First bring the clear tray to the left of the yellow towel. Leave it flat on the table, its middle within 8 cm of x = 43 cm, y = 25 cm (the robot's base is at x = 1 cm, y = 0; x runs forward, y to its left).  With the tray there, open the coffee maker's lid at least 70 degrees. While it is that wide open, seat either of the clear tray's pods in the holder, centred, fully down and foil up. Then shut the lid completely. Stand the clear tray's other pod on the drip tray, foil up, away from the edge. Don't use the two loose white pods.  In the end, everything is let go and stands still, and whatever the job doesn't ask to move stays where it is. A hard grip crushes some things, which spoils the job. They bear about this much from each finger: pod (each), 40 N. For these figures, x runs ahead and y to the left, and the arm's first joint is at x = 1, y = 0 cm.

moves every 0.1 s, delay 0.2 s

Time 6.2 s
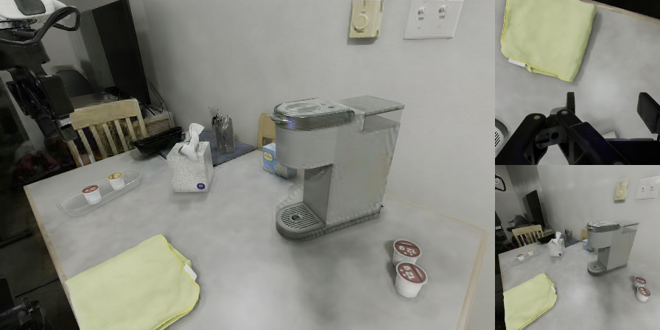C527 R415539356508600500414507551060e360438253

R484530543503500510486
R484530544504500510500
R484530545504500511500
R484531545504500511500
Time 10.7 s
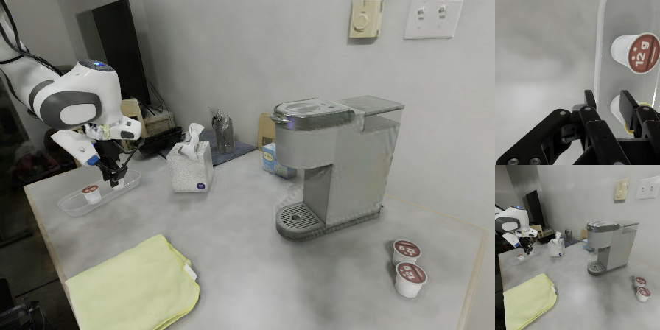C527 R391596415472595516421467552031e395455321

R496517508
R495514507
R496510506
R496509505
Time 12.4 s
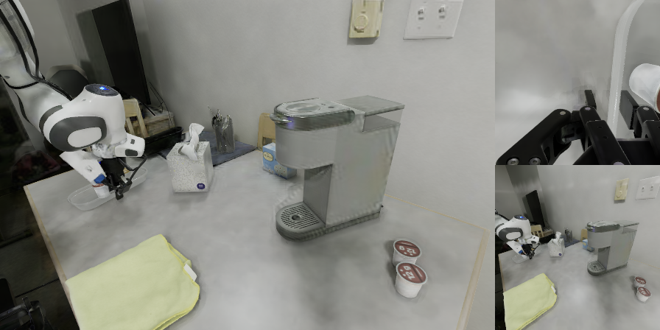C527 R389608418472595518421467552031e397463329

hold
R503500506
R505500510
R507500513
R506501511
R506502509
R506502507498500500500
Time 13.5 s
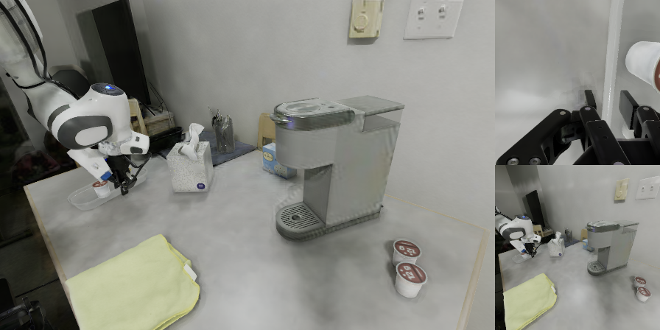C527 R391608424472594521422466552031e398465331

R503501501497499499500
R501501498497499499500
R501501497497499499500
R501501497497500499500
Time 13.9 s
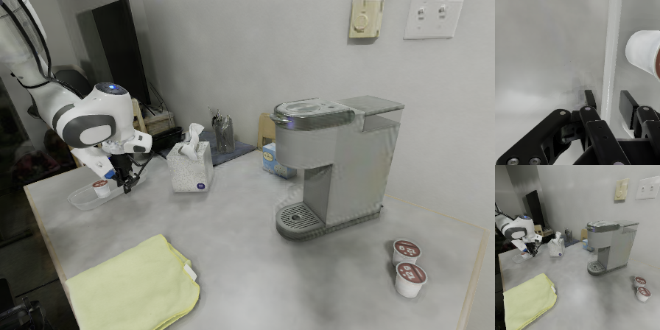C527 R392608427472594521422465552031e398466331

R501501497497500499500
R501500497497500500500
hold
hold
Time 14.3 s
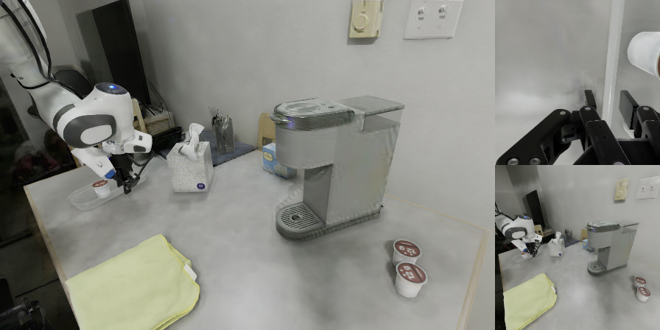C527 R392608426473594520421466552031e398466332

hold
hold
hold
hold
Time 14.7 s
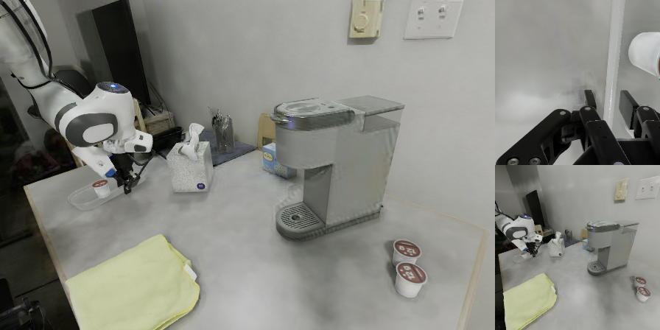C527 R393608426473594518421467552031e398466332

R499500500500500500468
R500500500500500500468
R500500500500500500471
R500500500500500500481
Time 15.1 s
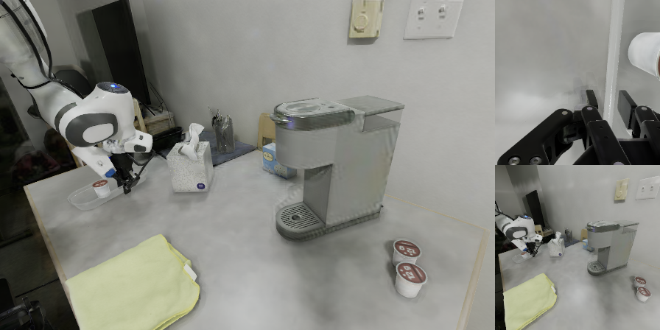C527 R393608426473594518421467552023e398466332

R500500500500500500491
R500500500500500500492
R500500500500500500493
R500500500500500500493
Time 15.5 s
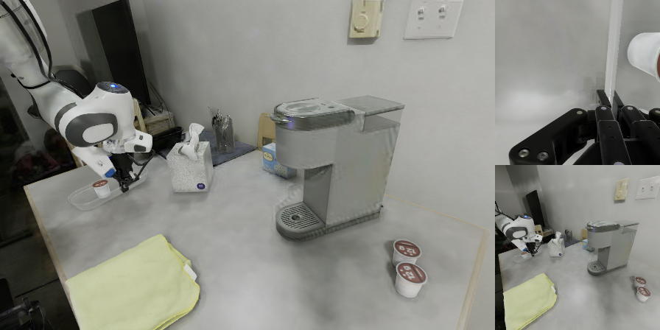C527 R393608426473594518421467552007e398466331

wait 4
R502489496
R505479493
R512474481
R519471469
R516477469
R519484461
R519490457
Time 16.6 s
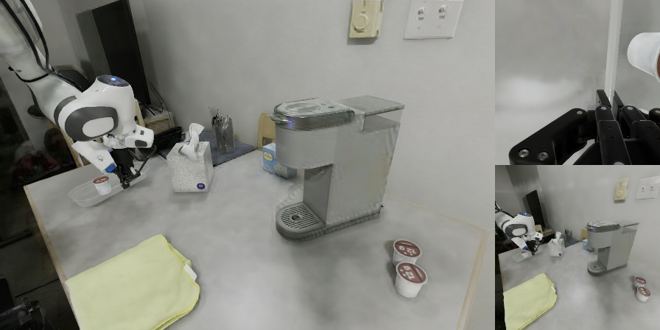C527 R397603423473595518422468554007e398462328

R520494454
R521494452
R523493452
R522492453
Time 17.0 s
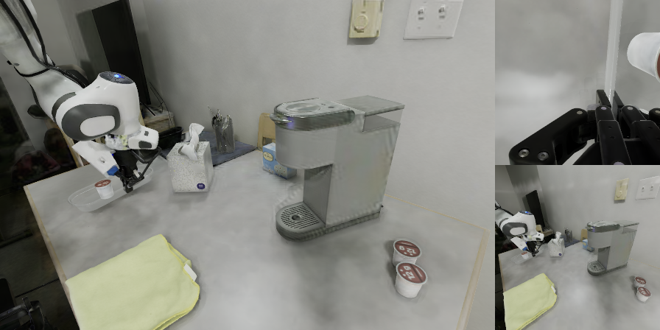C527 R404602412473595516422469554007e401458322

R522493453503498500493
R521494455503499499493
R519494459503499499493
R515498466503499499493
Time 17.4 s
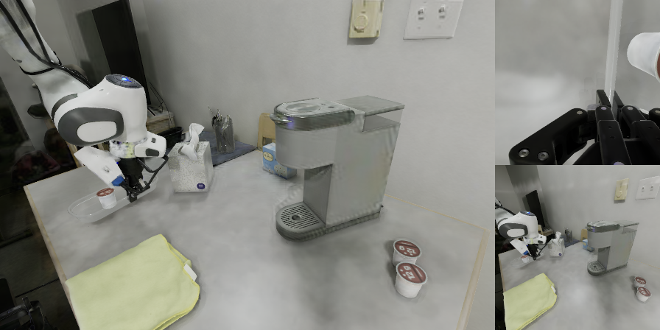C527 R412602400472595516422468554007e404455317

R511502473503498499493
R508504479503498498493
R506504485504499498493
R504505490504499498493
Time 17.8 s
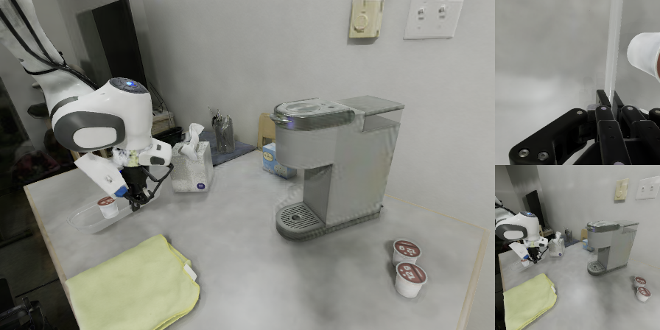C527 R417603391472595515422468554007e406453313

R503506493504499499493
R503507494503499499493
R503509495503499499493
R503510496503499499493
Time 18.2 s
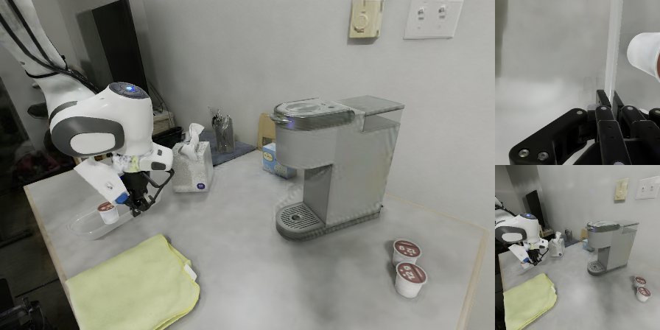C527 R418605389472595516422468554007e407453313

R503510497504499498493
R502508498504499498493
R502505499504499499493
R501503499503499499493
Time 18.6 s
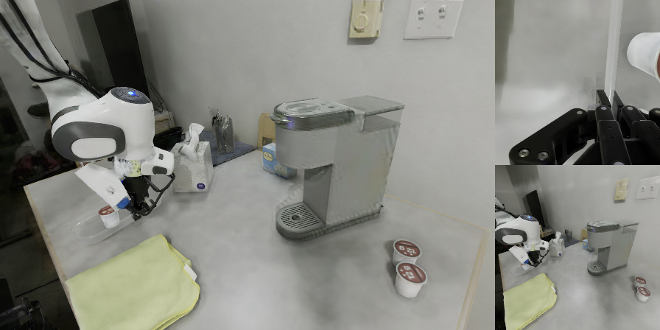C527 R418607388472595515422468554007e408454314

R501503499503500499493
R501502499503500499493
R501502499503500499493
R501502498
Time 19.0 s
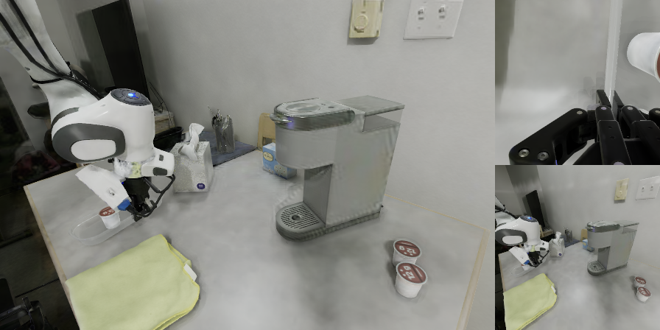C527 R419607388472595516422468554007e408454314

R501501499
hold
hold
hold
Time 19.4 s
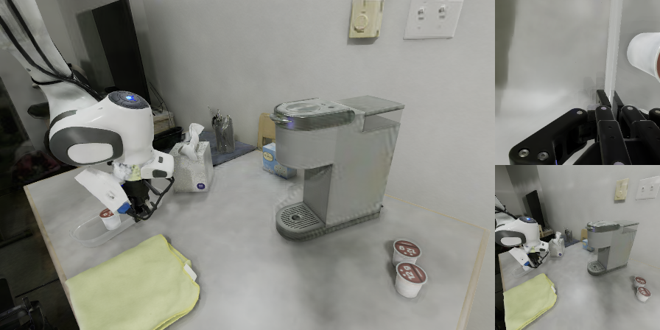C527 R419608387473594518422467553007e409454313

hold
R500500500500499500521
R500500500500500500521
R500500500500500500520
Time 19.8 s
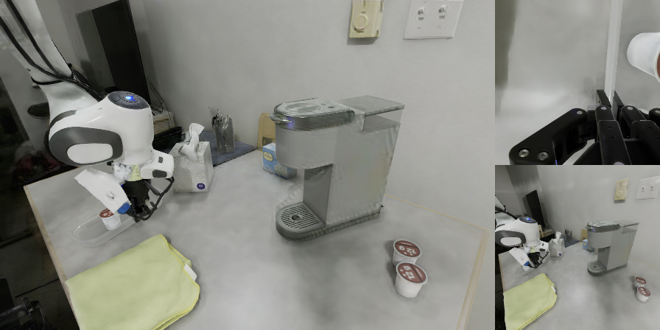C527 R419608387473594518422467553008e409454313

R500500500500500500510
hold
hold
hold
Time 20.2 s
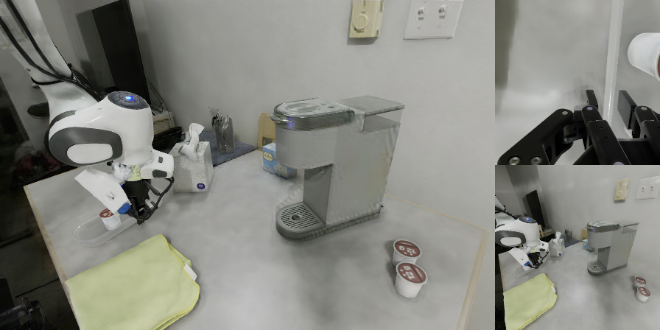C527 R419608387473594518421467552028e409454313

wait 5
R502489498
R505479496
R514460492
R521443487
R533437481499502495472
R543438477498504490472
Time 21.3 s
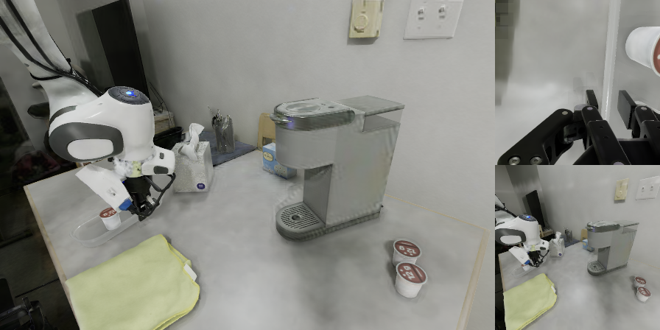C527 R421604388473594520422467552028e408452311

R550444474497506486475
R552450473497507485485
R555454474497508484495
R557456476498509483500
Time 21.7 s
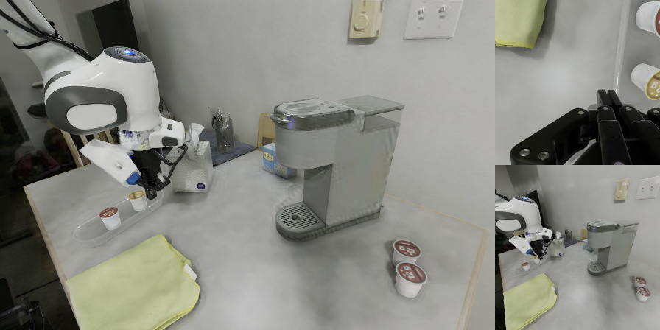C527 R438586384485596522420476555000e401444301

R552461479498509484500
R545466483499508486500
R540470485499507487500
R526479489499506491500
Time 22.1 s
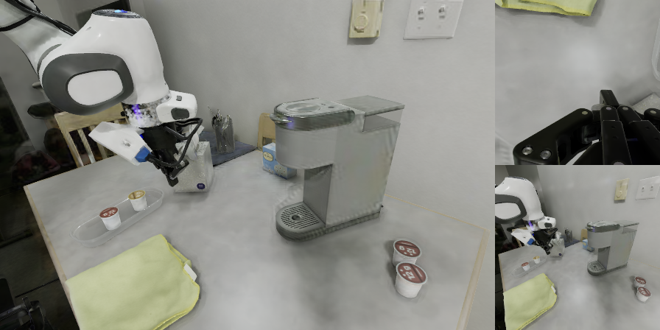C527 R454576380501598522421487560000e397441295

R527480489500506491500
R531479490502507490500
R537476488503507488500
R528481489502506491500
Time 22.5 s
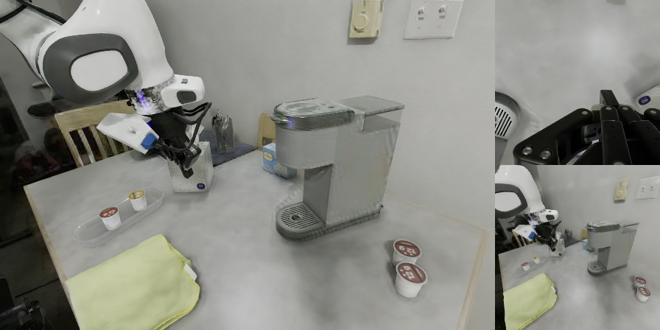C527 R464570377511597522423495563000e396439292

R529481488503507492500
R532480488505507492500
R539477487507508491500
R529482488505506493500
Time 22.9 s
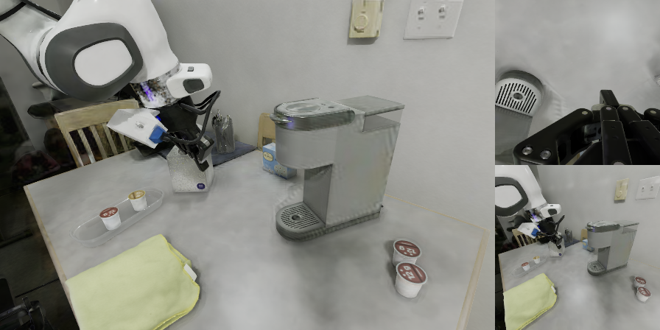C527 R474565375521595525426499567000e396439290

R531483488506506492500
R533482488507507491500
R539480487508507490500
R529486489505506493500
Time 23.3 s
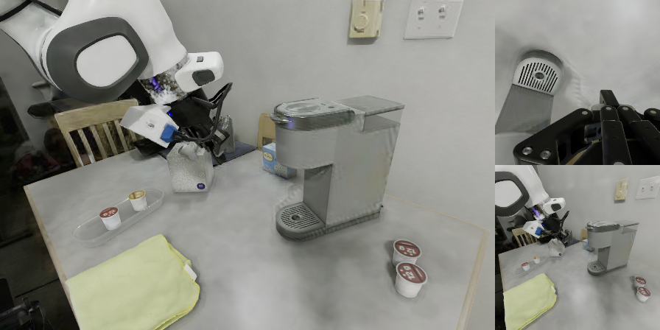C527 R485560373530591530430500571000e397439289

R528488490505506494500
R527489493505505494500
R527490494506505494500
R526492495505505494500
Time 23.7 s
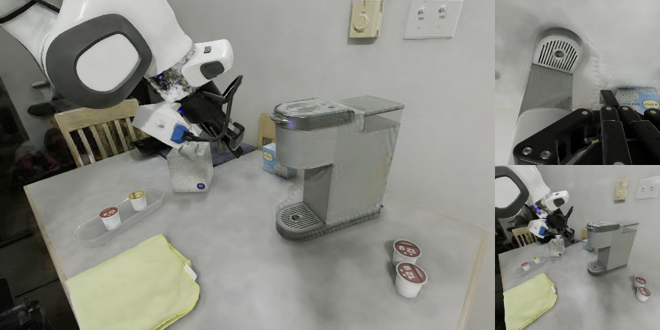C527 R494555370539586533434501575000e398439288

R523494496504504495500
R516496499503502497500
R514496500502502497500
R514496501502501498500
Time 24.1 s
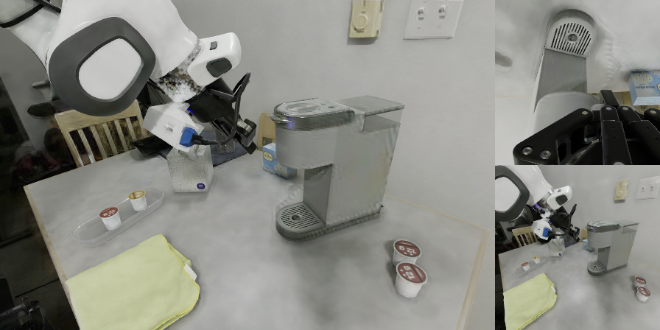C527 R501552368546581536438500578000e399439288

R514496502502501497500
R515496502502501497500
R515496502502501497500
R514496502502501498500
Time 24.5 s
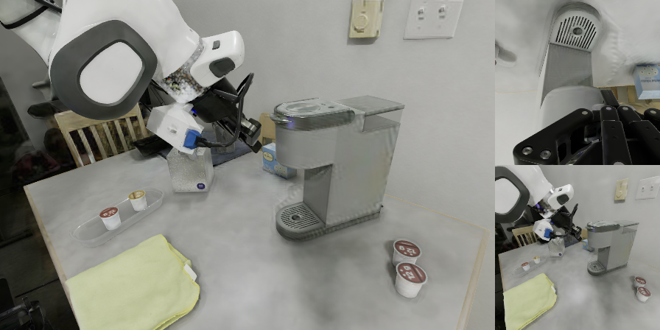C527 R503551367548580537439500579000e400440288

R512497503
R509498503
R507499504
R506499504
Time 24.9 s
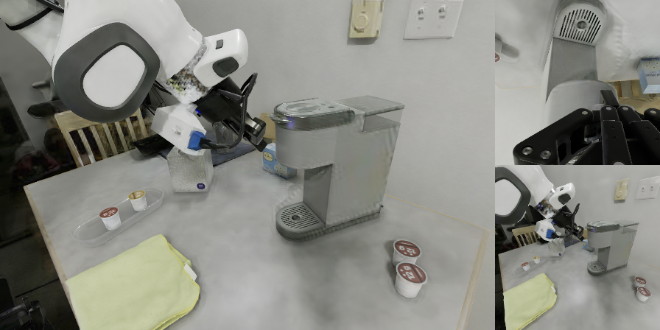C527 R505550366550578537440500580000e401440288

R506499504
R506499504
R505499503
R503500502
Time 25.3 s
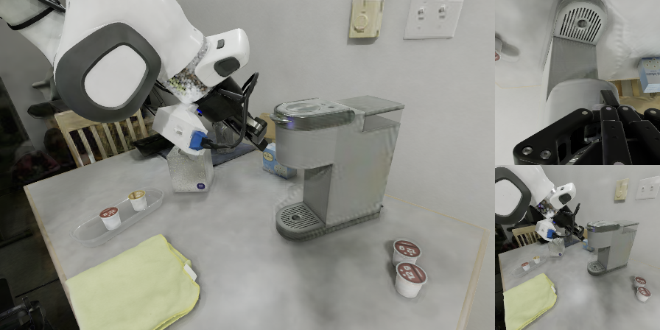C527 R506550367550578538440500580000e401440288

R502500502
hold
hold
hold
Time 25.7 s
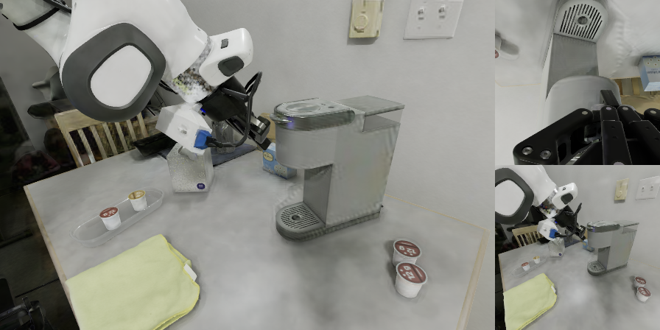C527 R507550368550578538440500580000e402440289

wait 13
R501500501
R504500502
R506499502
R509499503
R511500504
R511502504
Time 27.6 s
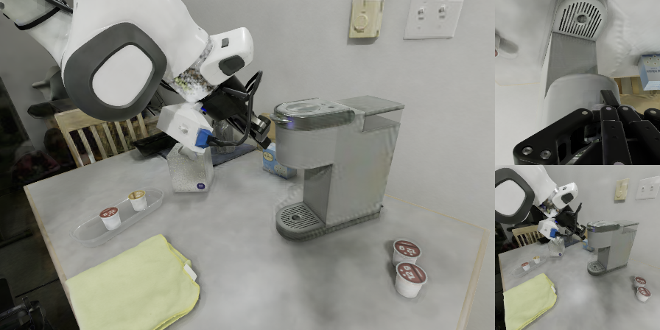C527 R508550368550578538440500580000e402441289

R512503504
R513504505
R512504505
R513503505
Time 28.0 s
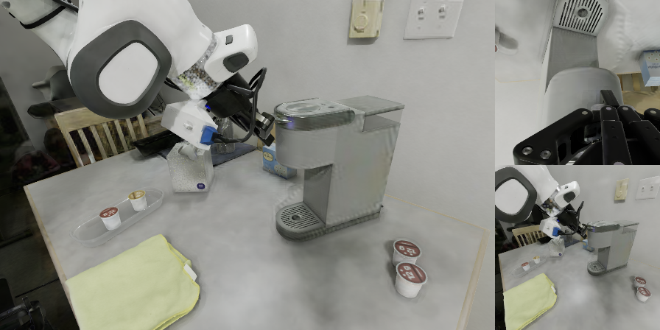C527 R509549369551577539440500580000e403441289

R513503505
R512503505499501501500
R512503505
R512504505
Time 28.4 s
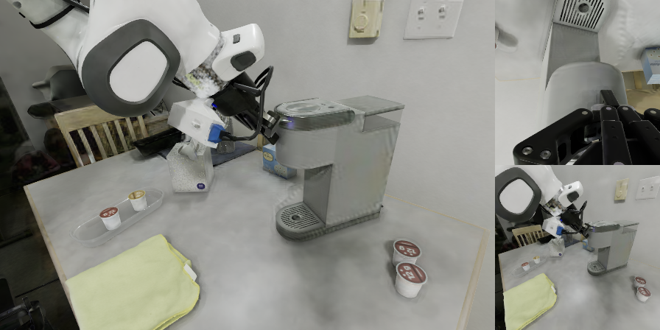C527 R512548370551577538440499580000e405442290

R500500500500500500500
hold
hold
hold
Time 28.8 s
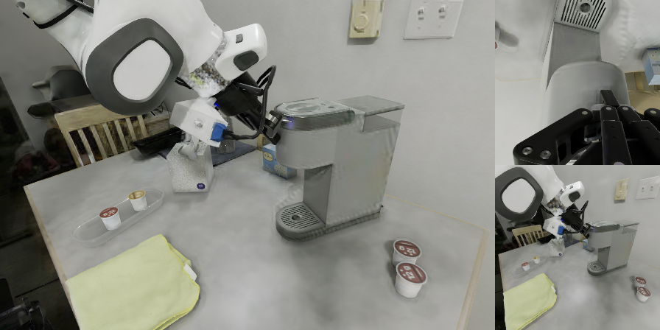C527 R512549370551577538440500580000e405442291

R502495501
R504489502
R506484503
R507478504500501501500
R509474505
R510471505
R512465505
R513461506500501500500
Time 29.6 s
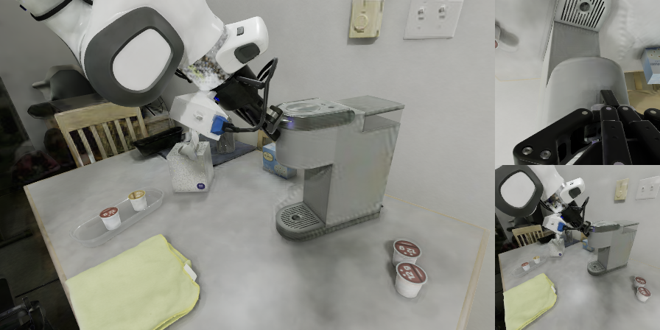C527 R512546370549579537440500580000e403441290

R515455507
R517450508500502501500
R521446508
R524445509499503501500
